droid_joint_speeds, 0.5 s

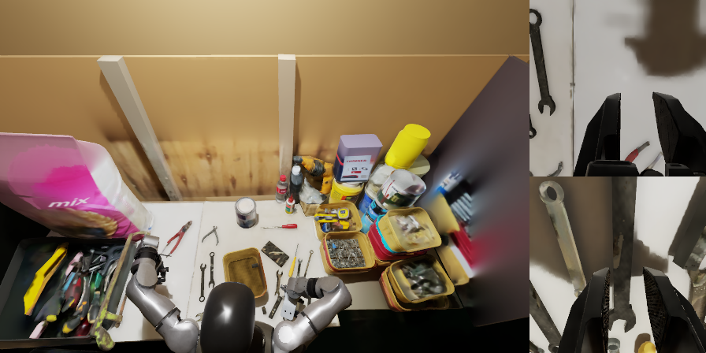R joints -91 -71 127 -24 -23 -2 37, 179 -185 17, 1 0 -100, 30 95 0, 22. L joints -115 73 -133 38 85 -83 35, 206 336 132, -18 -4 -98, -18 98 -1, 22. Camera -50 -61 1051, 66 0 -75, 3 -100 2

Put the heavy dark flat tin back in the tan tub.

[-0.25, -0.26, -0.04, -0.16, 0.19, -0.14, 0.17, 0.74, 0.00, 0.00, 0.00, 0.00, 0.00, 0.00, 0.00, 0.75]
